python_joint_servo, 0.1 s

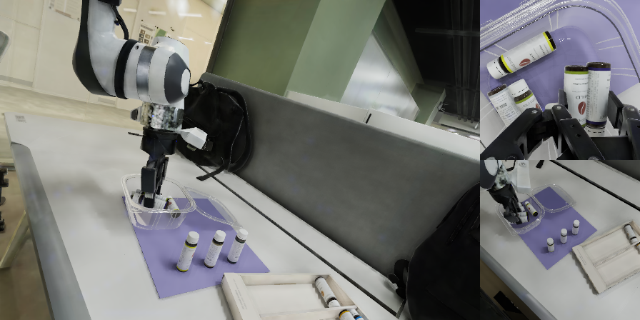R joints 24 23 -6 -143 -29 166 -92, 432 129 56, 6 -16 -99, -68 -73 7, 43. Camera 127 -320 345, 76 61 -24, 65 -68 34
arm.servo_j([0.411, 0.408, -0.106, -2.501, -0.503, 2.903, -1.608])
arm.gripper.move(0.043)

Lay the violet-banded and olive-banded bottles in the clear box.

arm.servo_j([0.473, 0.490, -0.165, -2.454, -0.551, 2.952, -1.540])
arm.gripper.move(0.003)
